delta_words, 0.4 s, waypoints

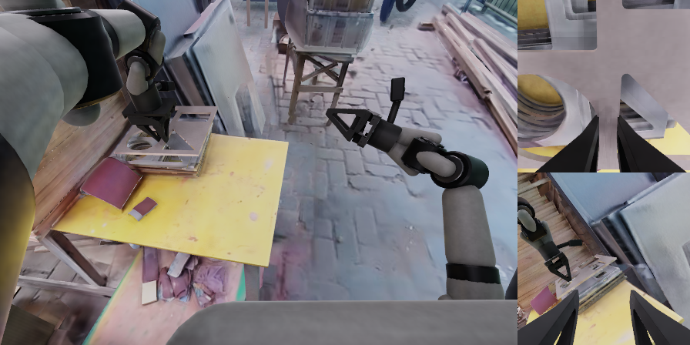R 163 305 480, -82 -12 56, 45 46 76, 42. L -236 388 502, 6 100 1, 99 -5 -11, 14. Base. Camera 482, 0 71 70, 100 0 0

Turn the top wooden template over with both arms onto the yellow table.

R left 36 up 12 away 2 tipaway 3 ccw 6 tipleft 8 open 1 L right 19 up 42 near 5 tipaway 5 cw 13 tipright 8 close 14 B500500500
